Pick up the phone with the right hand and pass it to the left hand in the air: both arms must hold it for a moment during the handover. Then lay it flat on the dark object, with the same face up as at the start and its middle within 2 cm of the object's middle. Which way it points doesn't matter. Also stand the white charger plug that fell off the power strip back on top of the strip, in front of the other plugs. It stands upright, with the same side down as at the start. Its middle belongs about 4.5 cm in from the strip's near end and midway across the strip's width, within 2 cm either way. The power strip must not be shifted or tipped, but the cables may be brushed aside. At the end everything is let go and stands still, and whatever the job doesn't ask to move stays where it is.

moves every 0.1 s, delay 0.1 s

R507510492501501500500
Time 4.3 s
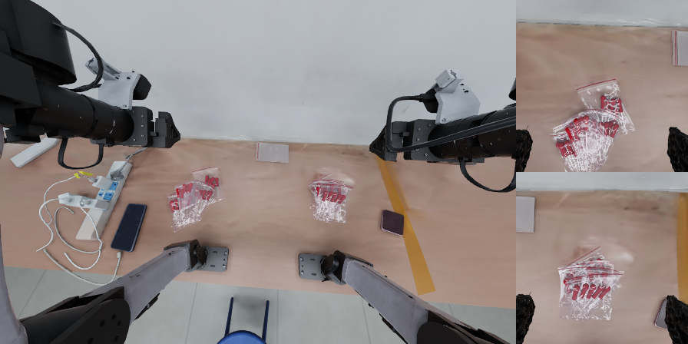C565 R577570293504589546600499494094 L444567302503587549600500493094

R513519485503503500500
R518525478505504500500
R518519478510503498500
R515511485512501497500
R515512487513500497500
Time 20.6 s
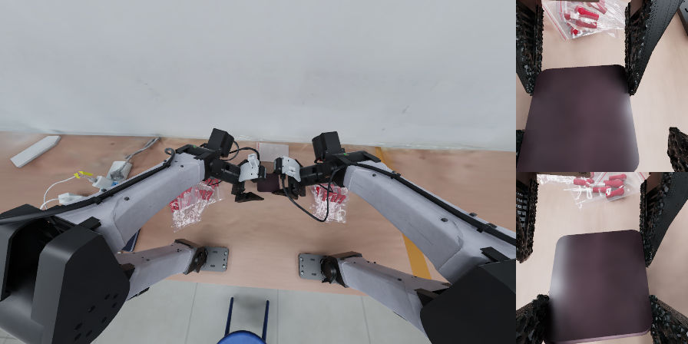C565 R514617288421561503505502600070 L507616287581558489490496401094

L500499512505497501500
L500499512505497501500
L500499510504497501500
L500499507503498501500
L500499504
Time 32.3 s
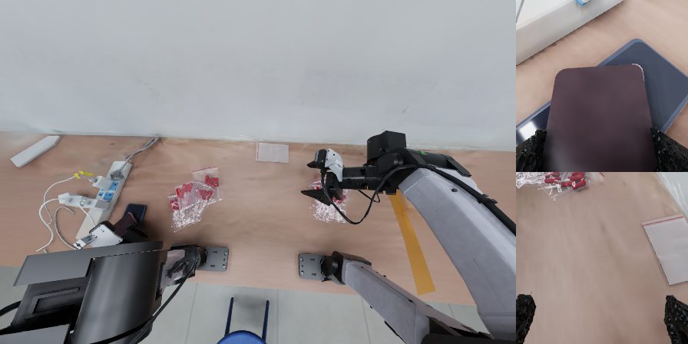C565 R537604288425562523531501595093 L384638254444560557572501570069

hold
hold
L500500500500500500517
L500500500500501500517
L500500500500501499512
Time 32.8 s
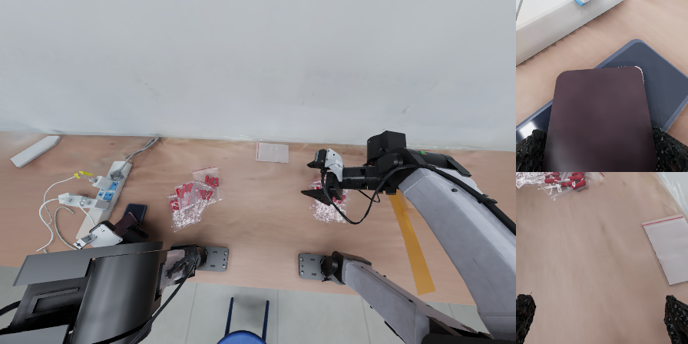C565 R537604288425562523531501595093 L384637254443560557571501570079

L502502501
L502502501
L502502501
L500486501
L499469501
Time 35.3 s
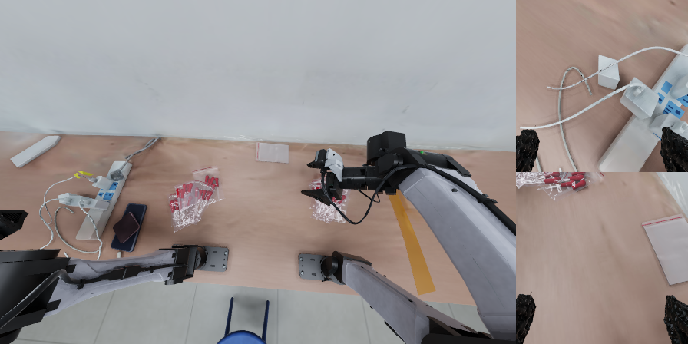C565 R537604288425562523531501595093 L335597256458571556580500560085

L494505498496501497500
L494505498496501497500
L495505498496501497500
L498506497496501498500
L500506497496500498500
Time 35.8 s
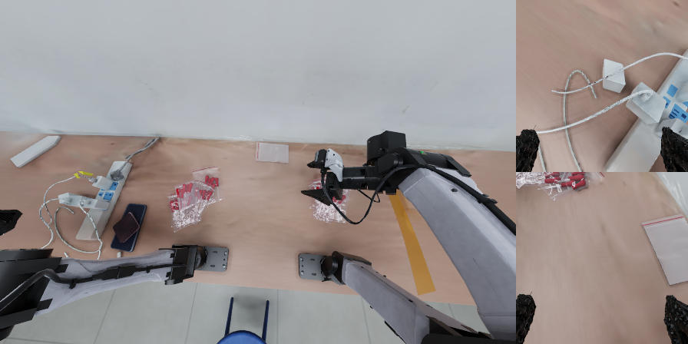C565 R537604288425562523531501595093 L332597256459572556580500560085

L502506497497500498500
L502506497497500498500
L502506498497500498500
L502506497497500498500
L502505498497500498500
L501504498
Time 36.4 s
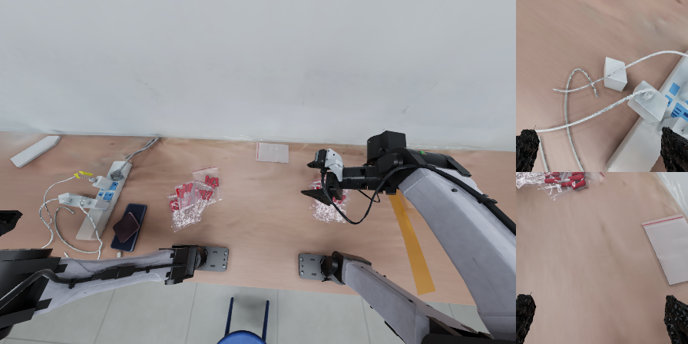C565 R537604288425562523531501595093 L333598256459573554580500560085

L500502499
hold
hold
hold
hold
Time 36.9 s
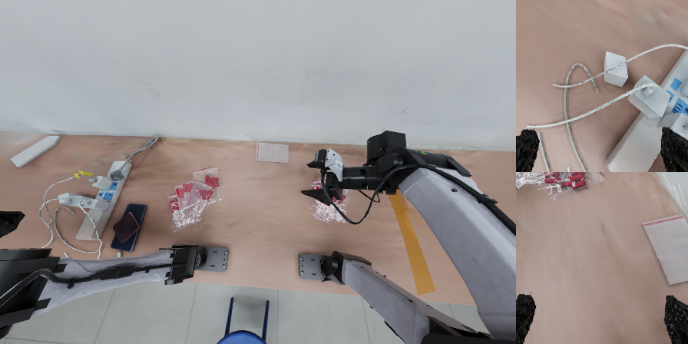C565 R537604288425562523531501595093 L333598256460575553580500560085

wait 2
L497501514498498498500
L494502528496496496500
L492503540494493494500
L492504540493490492500
L492506530493487491500
L494506513495487492500
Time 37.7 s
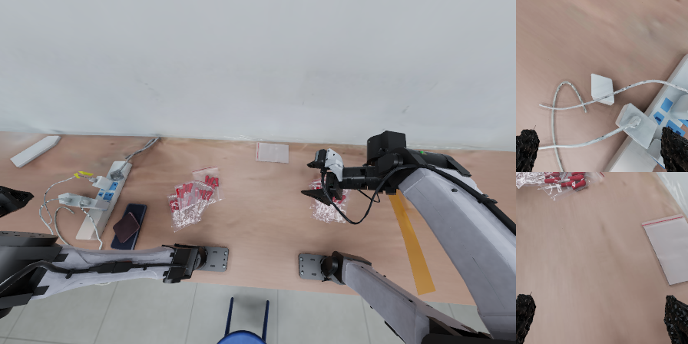C565 R537604288425562523531501595093 L330598272462580547580503559085

L496507506496487492500
L497506505496488493500
L495505508497490494500
L497505511497492495500
L499505509498493495500
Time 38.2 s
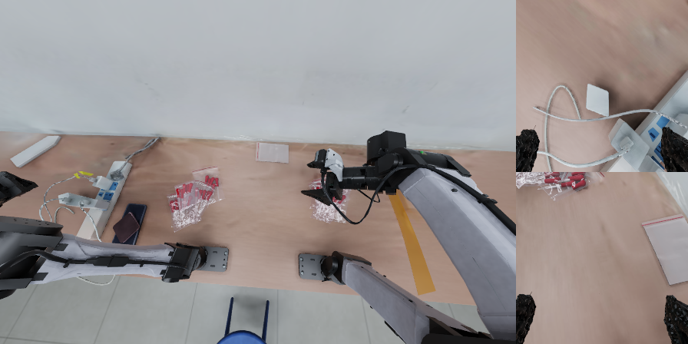C565 R537604288425562523531501595093 L328599277463584540576502565085

L499505505498493495500
L498504503498493496500
L498504503498493496500
L499504505498493496500
L499504504499494497500
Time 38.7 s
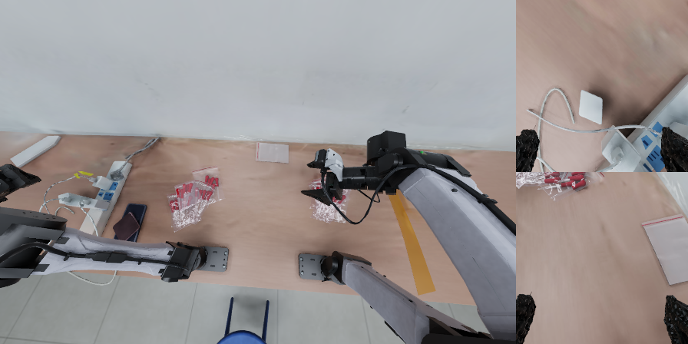C565 R537604288425562524531501595093 L327599282464586537574502568085

L500504501499495497500
L500504497500495498500
L499503496500495498500
L498503496500495498500
L498503497500496499500
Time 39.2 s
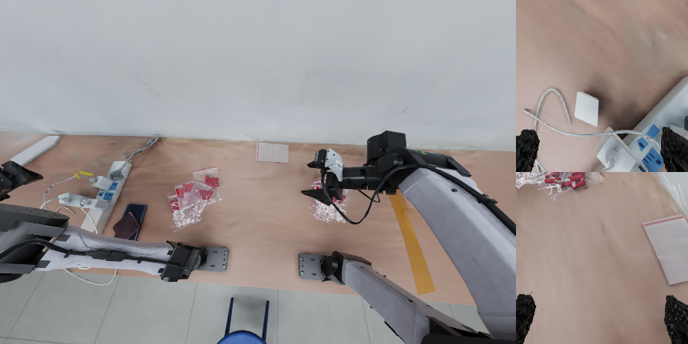C565 R537604288425562524531501595093 L327600283465587536572501569085

L498502497500497499500
L499502498
L499502498
L499501498
hold
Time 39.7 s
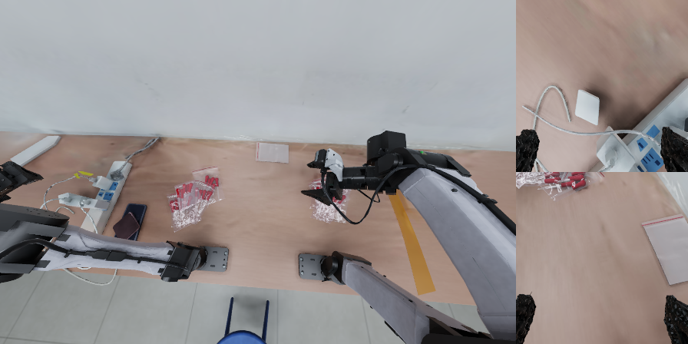C565 R537604288425562524531501595093 L327600282465587535571500571085

hold
L489509502499499499469
L479516503499499499469
L478529503496496496484
L486537500494494493500
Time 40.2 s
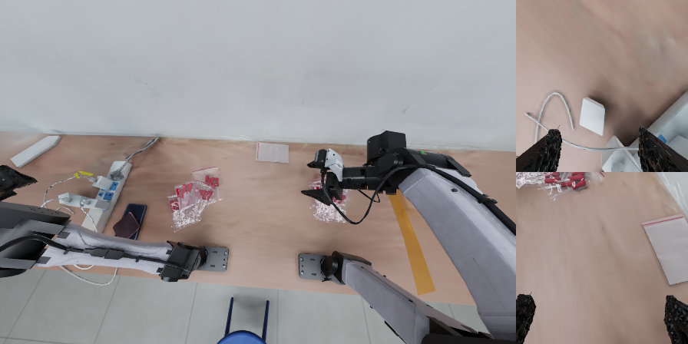C565 R537604288425562524531501595093 L321605284465587533570501572054

L494532498494494492500
L498525497494494493500
L501518499495495495500
L503516501496496495500
L504515502496497496500
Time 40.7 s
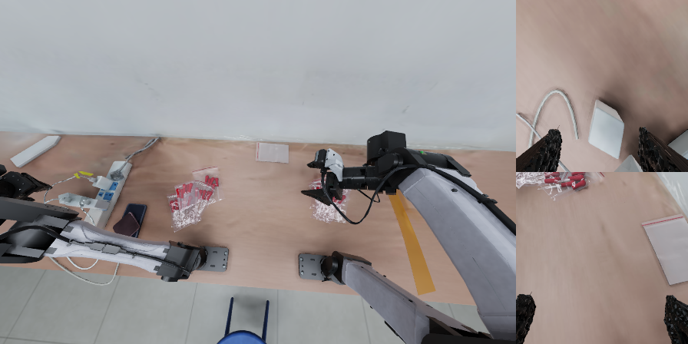C565 R537604288425562524531501595093 L318617282471592525564500577054

L503511502497498497500
L504509501498498497500
L503508501498499498500
L503509501498499498500
L503511502498499497500
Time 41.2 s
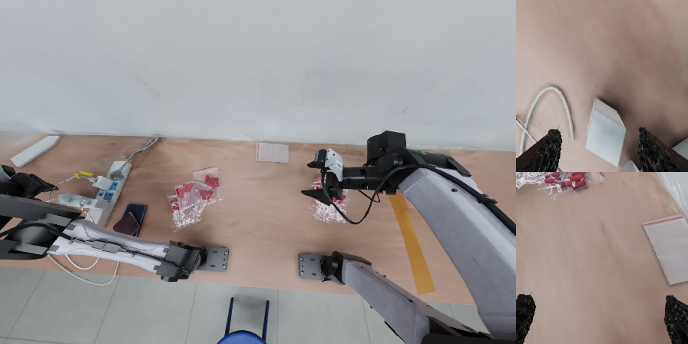C565 R537604288425562524531501595093 L318620282472593522562500578054

L503514502498499497500
L503513502498499497500
L503507503
L503503503
L503502503
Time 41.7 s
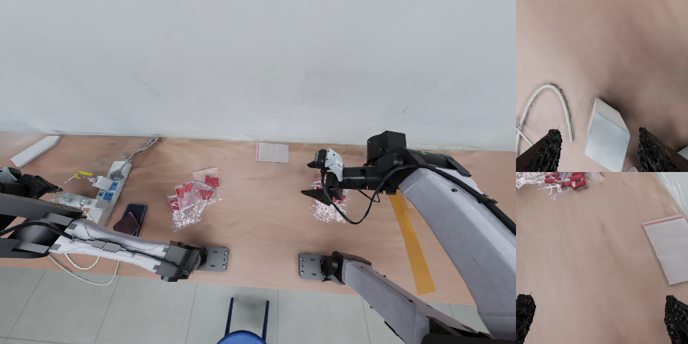C565 R537604288425562524531501595093 L318624282474594520560500580054

L503501503
L503501502
L503501502
L502501501
L502501500
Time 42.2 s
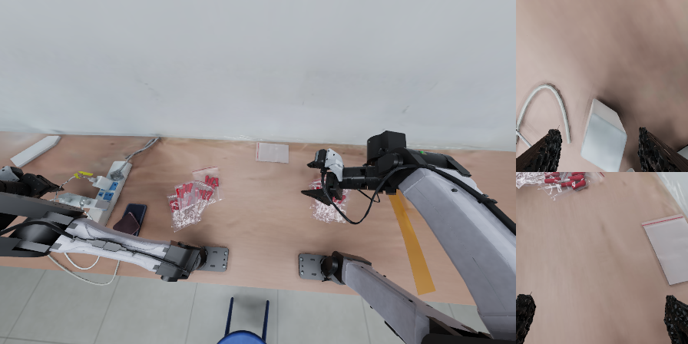C565 R537604288425562524531501595093 L319624283474594520561500579054

hold
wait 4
L501508500499501499500
L502514499498501498500
L502518499498501497500
L503521500498502496500
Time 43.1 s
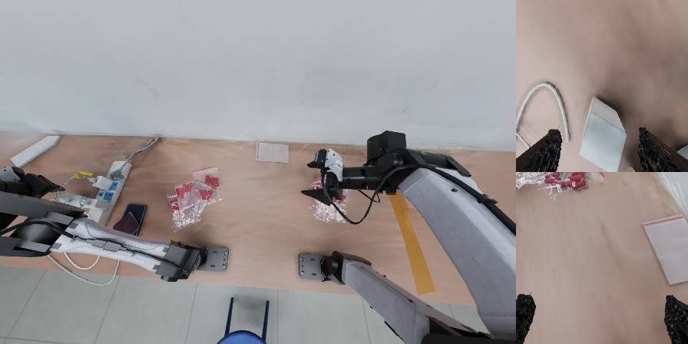C565 R537604288425562524531501595093 L319625282475595519561500579054

L503521500498502496500
L503517500498502497500
L502513500498502498500
L502510500
L502513499498502498500
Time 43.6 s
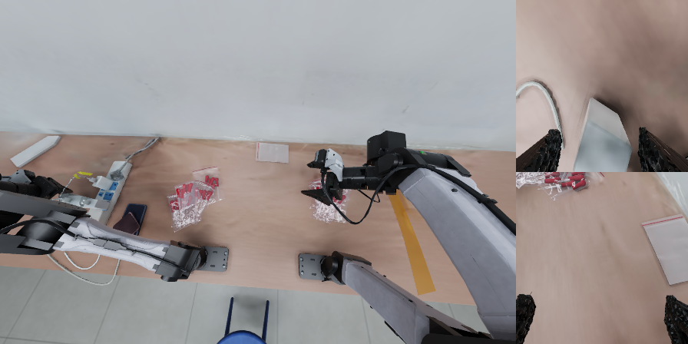C565 R537604288425562524531501595093 L320630282478596518561499579054

L502512499498502498500
L502511499
L502507500
L501503500
L501502500
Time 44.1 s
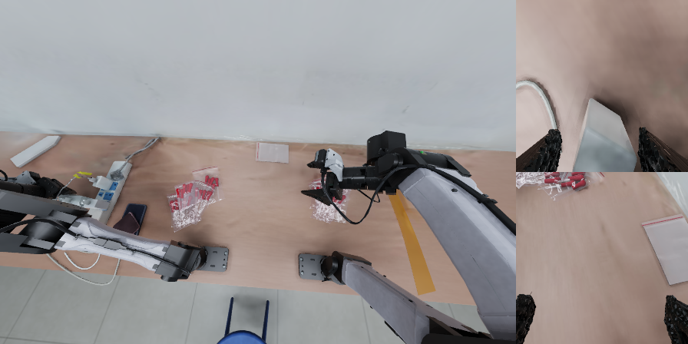C565 R537604288425562524531501595093 L320633282480597517561499579054

L501502500
L501503500
L501502500
L501502500
L501502500
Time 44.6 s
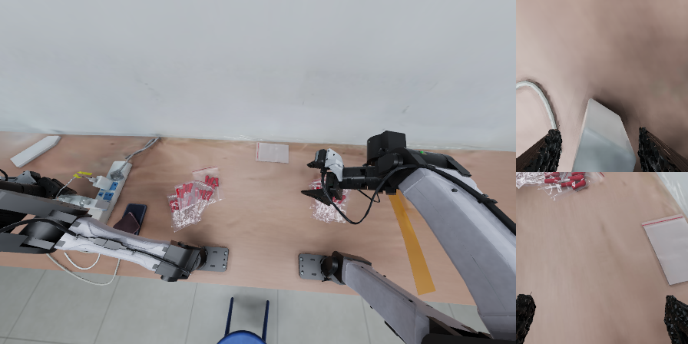C565 R537604288425562524531501595093 L320633282480597517562499579054

L501502500
hold
hold
hold
L501500499500500501492
L503500498500500501492
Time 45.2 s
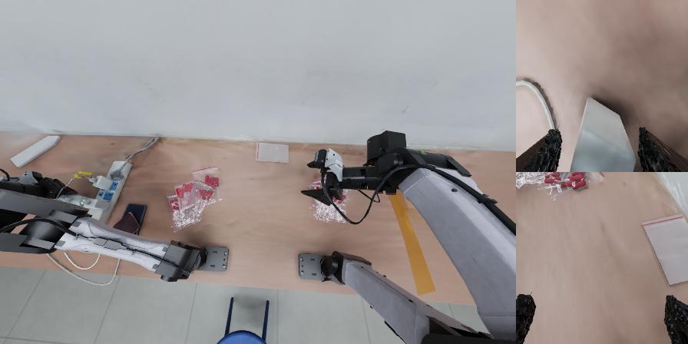C565 R537604288425562524531501595093 L321634282481597516562499578051

L501496499
L500486498
L500482497
L499480497
L500480497
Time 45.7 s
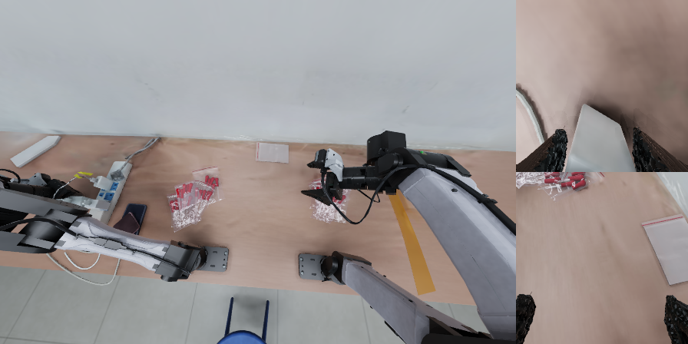C565 R537604288425562524531501595093 L321638283482597516563499578047

L500480497
L500481497
L499482498
L499486498
L499494499
hold
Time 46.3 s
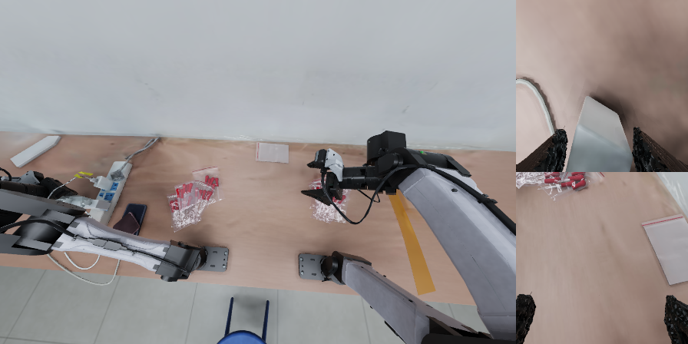C565 R537604288425562524531501595093 L321633282479596516563500578047

hold
L499502501
L499502501
L499502501
L499501501
L499501501
L499501501
hold
L499501501
L499501501501500500494
L499501500501499500494
L499501500501499500488
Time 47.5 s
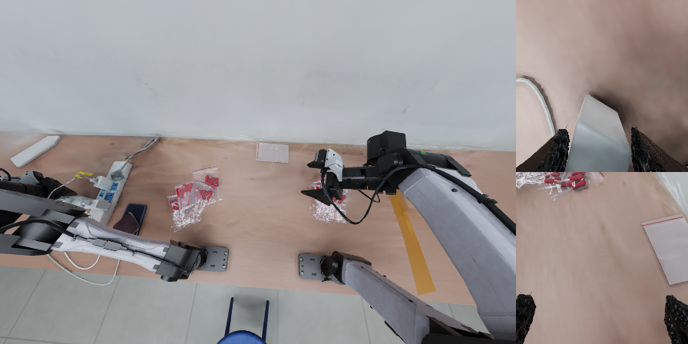C565 R537604288425562524531501595093 L322633282479596516563500578041

L499501501500500500488
L500501501500500499488
L500502500500500499494
L499503500500499499494
L502507500500500498494
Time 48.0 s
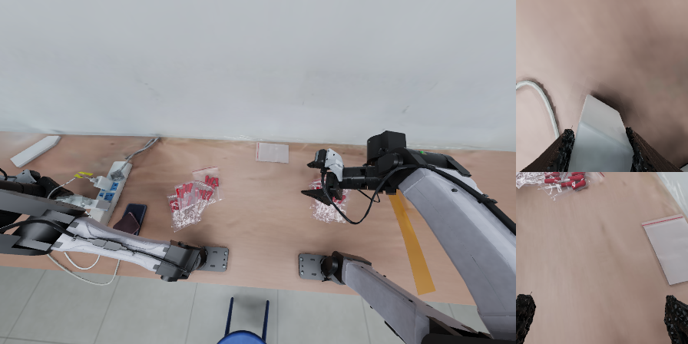C565 R537604288425562524531501595093 L321632282478596517563501578037

L502507500500500498504
L501507500
L501507500
L501506500
L501502500
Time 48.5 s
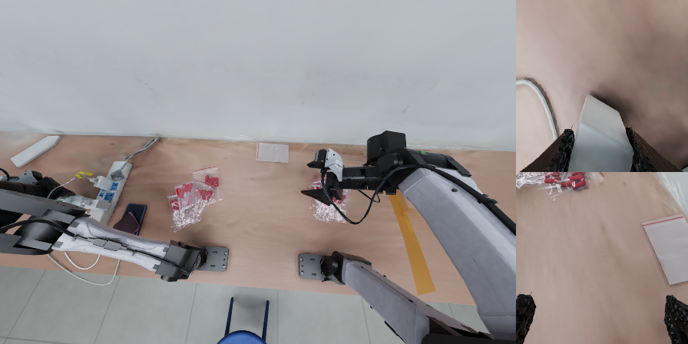C565 R537604288425562524531501595093 L321633282479596516563500578037

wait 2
L499490503502500502500
L498479505503500504500
L498463512506500508500
L497447519509500511500
L498430524511500514500
L499415528514501518500
L499426525512501516500
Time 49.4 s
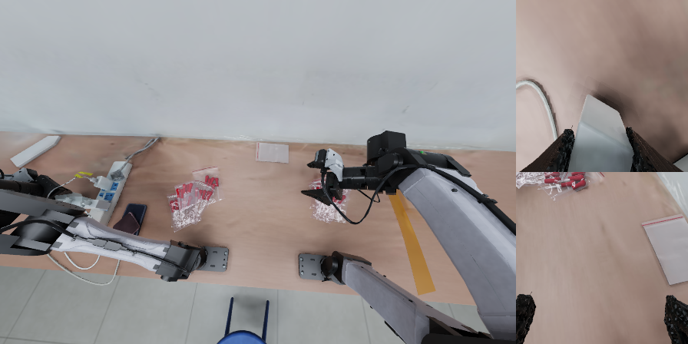C565 R537604288425562524531501595093 L321625285475595520563500578037

L499426519512505516500
L498430513511508514500
L503431504510513512500
L509425497510519512500
L521433484507523509500
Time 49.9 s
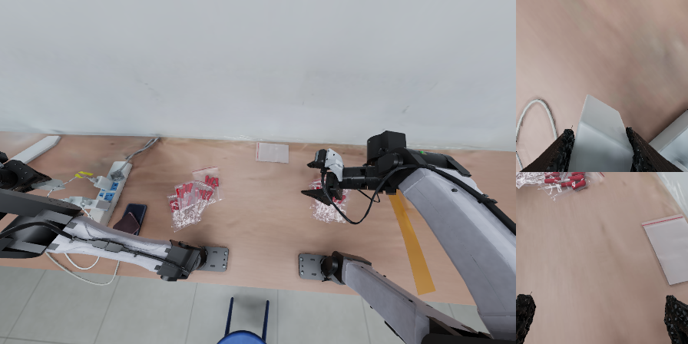C565 R537604288425562524531501595093 L322607290468589533570499572037

L530441472505525507500
L527451478504521506500
L531461480503523505500
L536471480502527503500
L532478485502523502500
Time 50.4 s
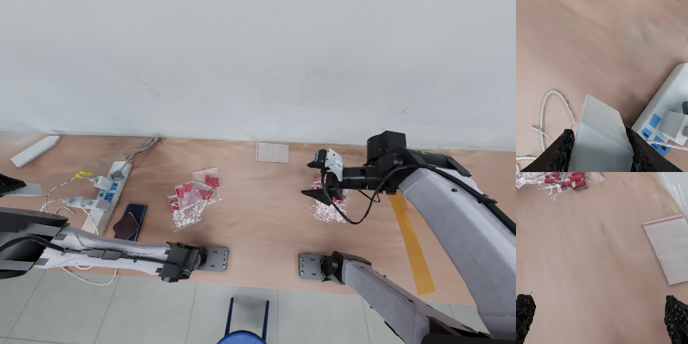C565 R537604288425562524531501595093 L329597280475587542585498553037

L534479479501523502500
L537480476500524503500
L534479481501521503500
L535485480500520503500
L536492479500521503500
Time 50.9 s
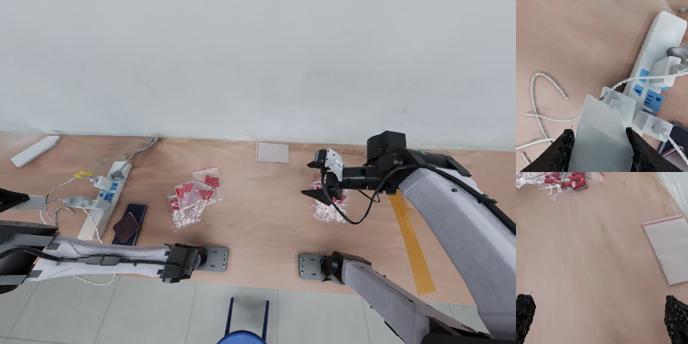C565 R537604288425562524531501595093 L337597270487589544594498533037

L533495483500518502500
L528501484496516503500
L525508486491515503500
L523511487489513503500
L513513487489510505500
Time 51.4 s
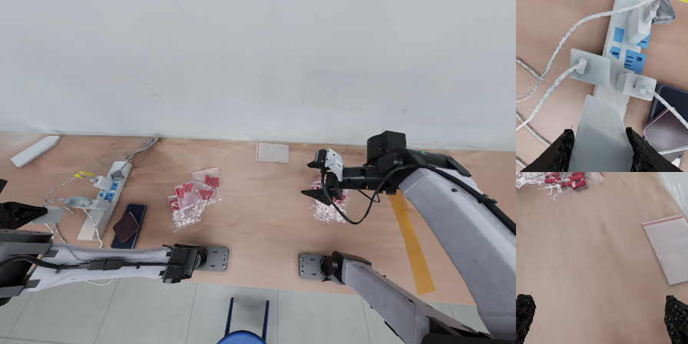C565 R537604288425562524531501595093 L348606263501592538598492517037

L507513489490507507500
L505512492491505508500
L503508495492504508500
L499498498495504509500
L497495499497504509500
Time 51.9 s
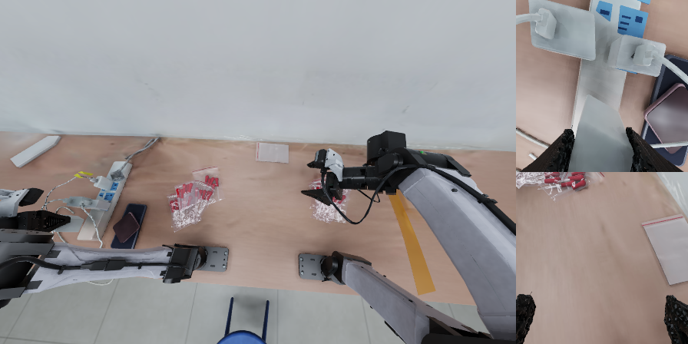C565 R537604288425562524531501595093 L351617259504596529599492514037

L499494499498503508500
L501496499499503507500
L502495500499503507500
L501494500499503507500
L500493500499502508500
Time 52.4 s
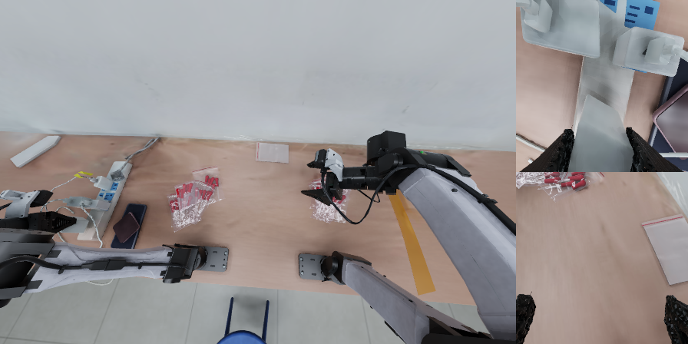C565 R537604288425562524531501595093 L351621259503596527599493513037

L500493500500502507500
L501490500500502507500
L500487500500502507500
L500486500500502507500
L501485500500502506500
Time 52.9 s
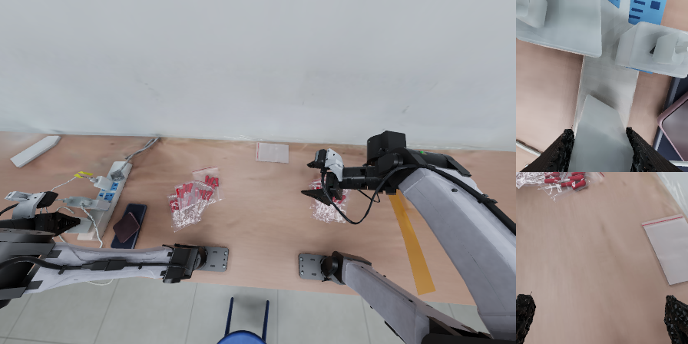C565 R537604288425562524531501595093 L351623259502596527599494513037

L501485500500502506500
L501486500499502505500
L501491500499502504500
L500497500
L501502501
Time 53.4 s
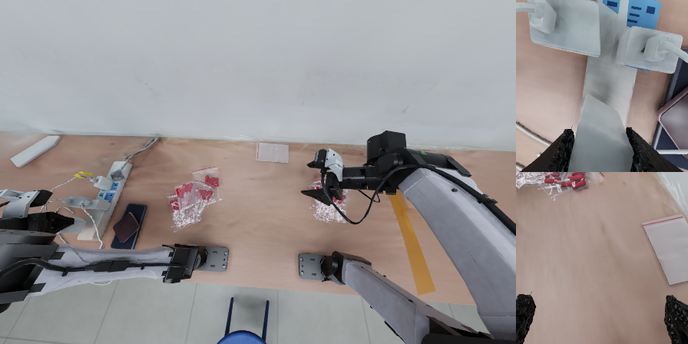C565 R537604288425562524531501595093 L351618259497596527599500511037

L500503501
L500503501
L500503500
L500502500
L500502500
L500502500
L500502500
L500502500
L502507500
L503510500
L504512501
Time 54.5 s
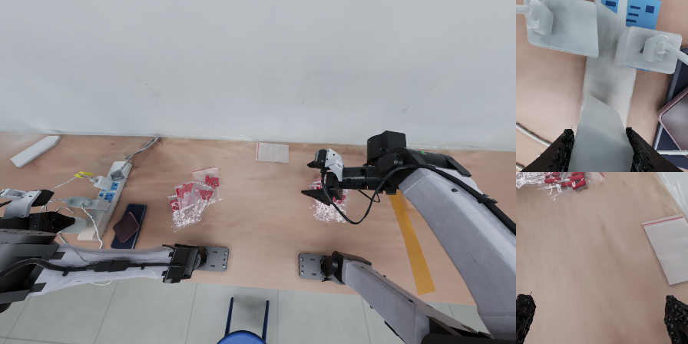C565 R537604288425562524531501595093 L352620259498596527599499511037

L502509501
L499504501
L498502501
L498503501
L499505501
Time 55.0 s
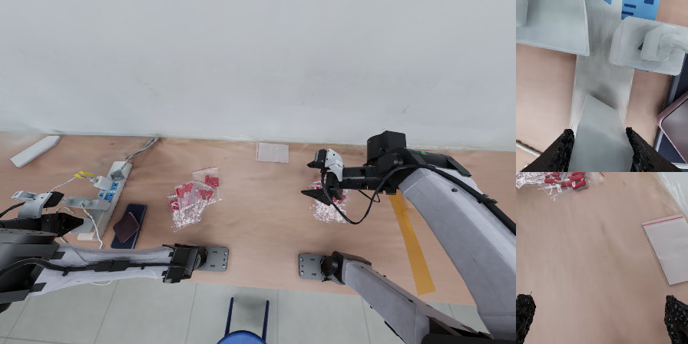C565 R537604288425562524531501595093 L352624259499596527599498511037

L499503501
hold
hold
hold
hold
hold
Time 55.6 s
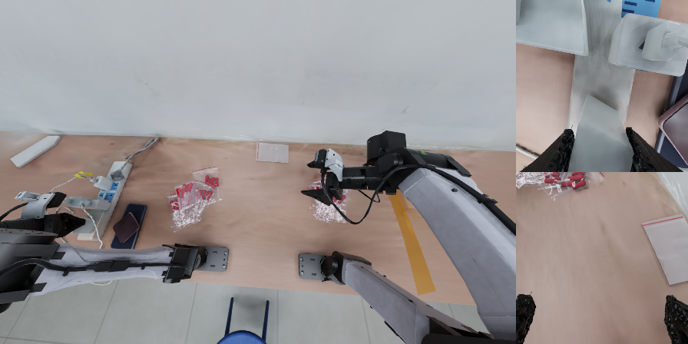C565 R537604288425562524531501595093 L353625259498596527599499511037

hold
hold
hold
L500500500500499500525
L500500500500500500525
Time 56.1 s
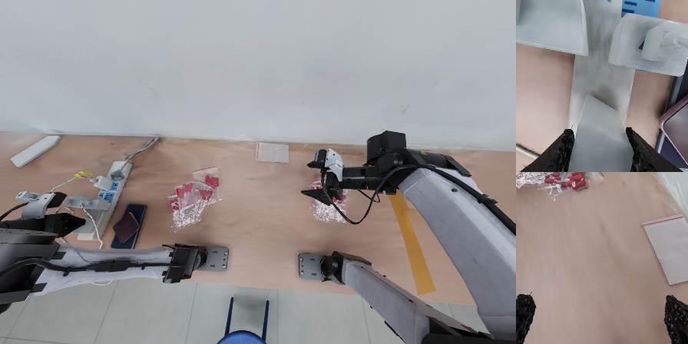C565 R537604288425562524531501595093 L353625259498596527599500510046

L500499500500499500515
L500498499
L500498499
L500498499
L500487496
L500476494
L500462489
L502453485
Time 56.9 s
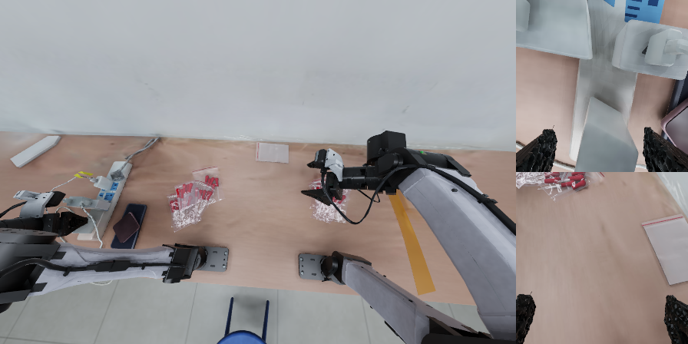C565 R537604288425562524531501595093 L351621259496596527599501510061

L506449478
L510449473500501496500
L512464479500502496500
L514482488500503494500
L517498495500503492500
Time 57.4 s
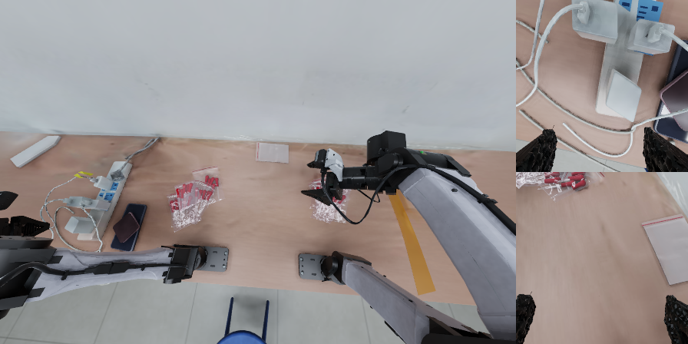C565 R537604288425562524531501595093 L349605253492596527599505513061

L513500498501503494500
L508499498501503496500
L506499499501503497500
L504499499501502498500
hold
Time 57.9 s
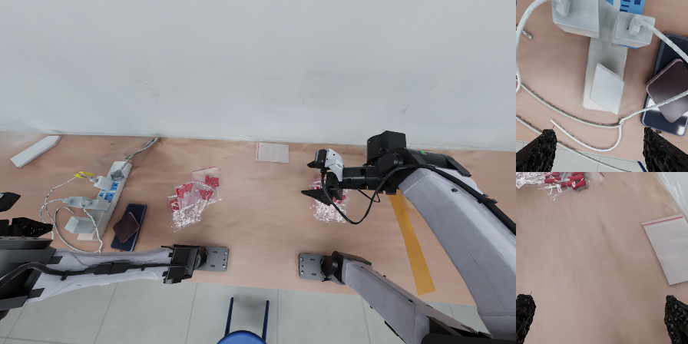C565 R537604288425562524531501595093 L352604252496596526599501511061

hold
hold
L499501501
L499502502
L499502501
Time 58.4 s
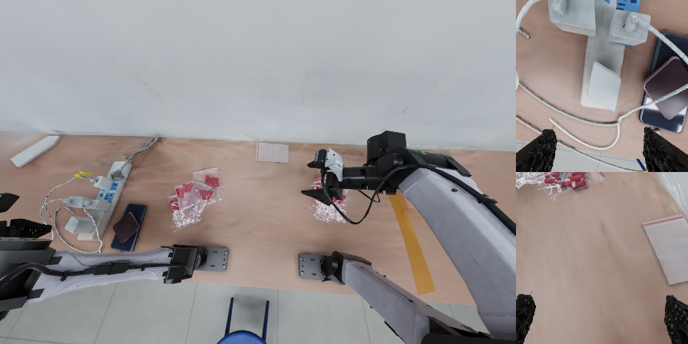C565 R537604288425562524531501595093 L352604252497596527599500510061

L499503501
L499502500
hold
hold
hold
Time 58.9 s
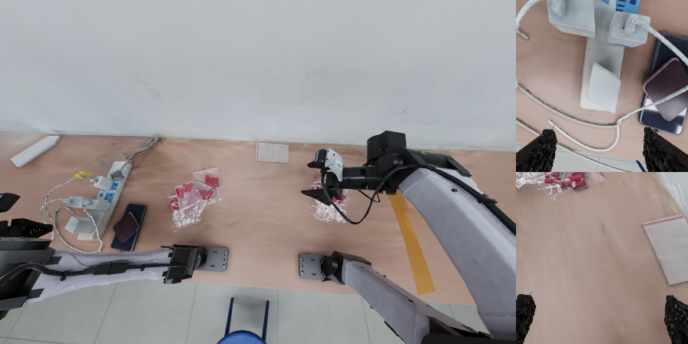C565 R537604288425562524531501595093 L352605252498596527599500510061

hold
hold
hold
hold
hold
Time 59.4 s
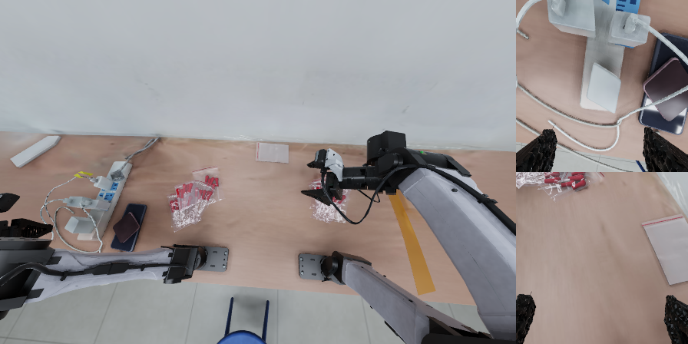C565 R537604288425562524531501595093 L352605252498596527599500510061

hold
hold
hold
hold
hold
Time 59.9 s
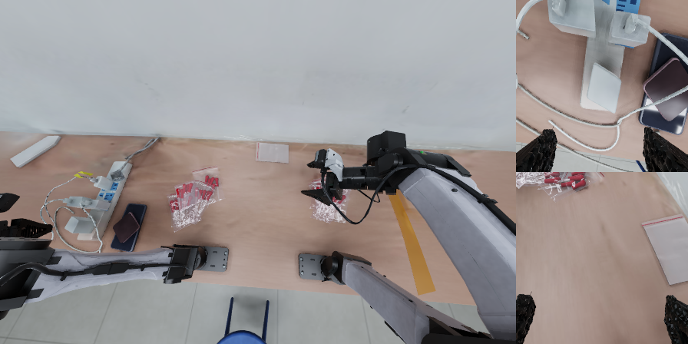C565 R537604288425562524531501595093 L352605252497596527599500510061

done
